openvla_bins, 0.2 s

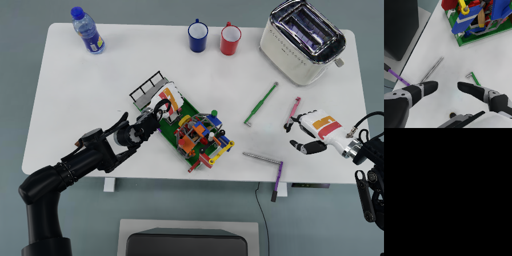R 272 23 828, -54 25 80, -35 -94 5, 23, tips -8 109 204, -9 156 207, -16 119 145, -37 123 145, -55 128 144. L -84 -82 989, -23 -6 97, 76 -63 14, 41, tips -16 114 185, -12 182 187, 1 134 131, 21 141 129, 39 150 128. Camera 1023, 0 -29 -96

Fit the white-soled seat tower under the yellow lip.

128 128 128 128 128 128 69 128 128 128 128 128 128 128 128 128 128 128 128 128 128 128 130 130 128 133 123 129 0 128 128 128 128 128 128 128 128 128 128 128 128 128 128 128
